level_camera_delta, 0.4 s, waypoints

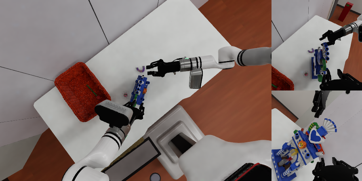R 64 623 155, -97 22 -8, -23 -77 59, 29. L 6 554 -5, 36 79 49, 92 -20 -35, 27. Camera 825, 0 100 9, 100 0 0

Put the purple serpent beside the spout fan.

R497528508540496490501 L518540486499504467501
